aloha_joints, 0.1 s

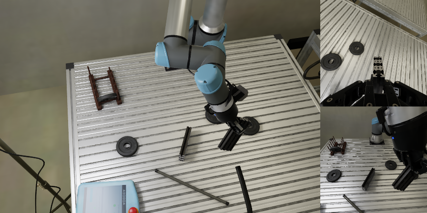R joints 69 -83 106 -114 -62 50, 575 55 210, 18 42 -89, 92 25 30, 22. Camera 997 -316 1126, -53 12 -84, 22 98 0
[1.204, -1.453, 1.851, -1.989, -1.086, 0.872, 0.25]

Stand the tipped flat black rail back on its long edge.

[1.289, -1.384, 1.978, -2.321, -1.291, 0.722, 0.11]
